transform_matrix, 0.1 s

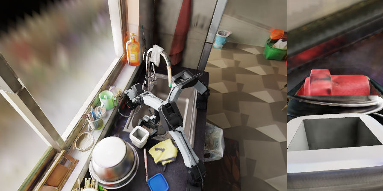R 334 138 59, 38 92 -14, 92 -38 -1, 89. L 496 -93 25, 57 -25 -78, -40 -92 0, 58. Camera 184 642 982, 19 -65 -74, -96 -28 0
right matrix: 0.061 0.924 0.378 0.334 0.122 -0.382 0.916 0.138 0.991 -0.009 -0.136 0.059; gripper: 0.089
left matrix: 0.714 -0.402 0.573 0.496 -0.314 -0.916 -0.251 -0.093 0.625 -0.001 -0.780 0.025; gripper: 0.058

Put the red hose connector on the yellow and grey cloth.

right matrix: 0.060 0.924 0.378 0.334 0.122 -0.383 0.916 0.138 0.991 -0.009 -0.135 0.059; gripper: 0.049
left matrix: 0.718 -0.384 0.581 0.500 -0.303 -0.923 -0.236 -0.088 0.627 -0.007 -0.779 0.025; gripper: 0.017
